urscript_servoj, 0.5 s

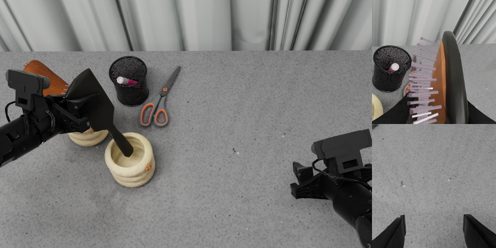R joints 15 57 -63 1 55 -2, 273 -232 203, 68 19 -70, 26 -97 -1, 54. L joints 1 76 -73 -57 45 40, 384 185 251, 72 -56 -40, -44 -83 35, 26. Camera -1 -4 861, 48 1 -88, 0 -100 -1
servoj([0.2576, 0.9944, -1.0977, 0.0096, 0.9604, -0.0333]) # right
rq_move(116) # right
servoj([0.0245, 1.3186, -1.2695, -0.9969, 0.7885, 0.7047]) # left
rq_move(188) # left

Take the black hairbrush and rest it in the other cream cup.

servoj([0.0059, 1.3033, -1.0127, -1.2611, 0.6876, 1.0159]) # left
rq_move(255) # left
